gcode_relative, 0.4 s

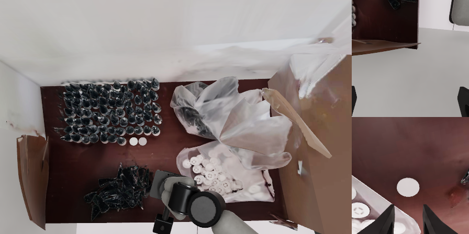R 409 -77 40, 7 -2 -100, 25 97 0, 25. L 233 206 329, 28 -1 -96, -96 -1 -28, 89. Camera 433 -91 846, 20 2 -98, 2 -100 -2

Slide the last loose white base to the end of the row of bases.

T1 G91 G1 X-2.5 Y0.4 Z-8.1 A0.0 B0.0 C0.0 S25.5
T2 G91 G1 X0.0 Y0.0 Z0.0 A0.0 B0.0 C0.0 S89.0
